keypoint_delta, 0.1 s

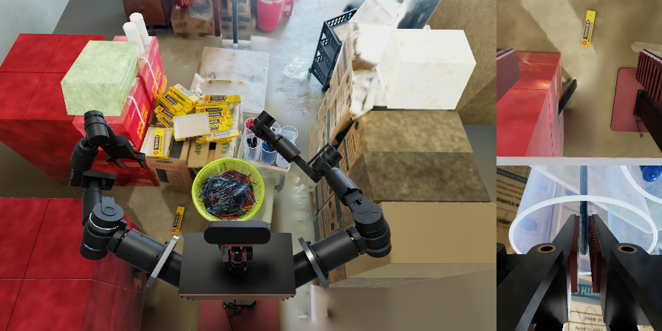R 245 1291 802, 54 81 25, -42 0 91, 7. L -483 1086 574, -1 100 4, 100 1 3, 86. Camera 1442, 2 88 47, 100 -2 0

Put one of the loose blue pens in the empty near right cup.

R500501500504500490495500509 L500500500500500500500500500
